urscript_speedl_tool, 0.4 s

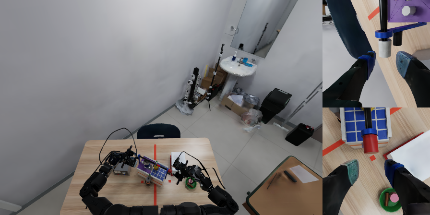R 109 992 369, -51 80 31, 49 -3 87, 33. L -184 996 480, 48 75 45, -40 65 -65, 29. Camera 1222, 1 71 70, 100 -2 0

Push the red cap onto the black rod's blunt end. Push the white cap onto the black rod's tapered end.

speedl(in_tool([-0.104, -0.024, -0.114, -0.72, 0.55, 0.70]), a=5) # right
rq_move(162) # right
speedl(in_tool([0.043, 0.090, -0.092, 0.33, 0.02, -1.08]), a=5) # left
rq_move(175) # left
